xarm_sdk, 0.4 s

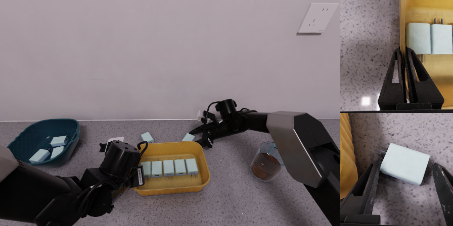R 523 -62 22, 14 83 -54, 98 -20 -6, 62. L 360 143 64, 68 -7 -73, 7 -98 16, 7. Camera 120 31 489, 77 -1 -64, -1 -100 0
right.set_servo_cartesian([523.3, -62.1, 22.0, -173.9, -56.9, 73.2])
right.set_gripper_position(555)
left.set_servo_cartesian([360.2, 142.6, 64.0, 167.6, -41.5, 12.1])
left.set_gripper_position(60)

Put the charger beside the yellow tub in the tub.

right.set_servo_cartesian([522.4, -61.2, 20.8, -172.7, -56.7, 72.5])
right.set_gripper_position(382)
left.set_servo_cartesian([360.2, 142.4, 64.0, 167.7, -41.5, 12.0])
left.set_gripper_position(17)
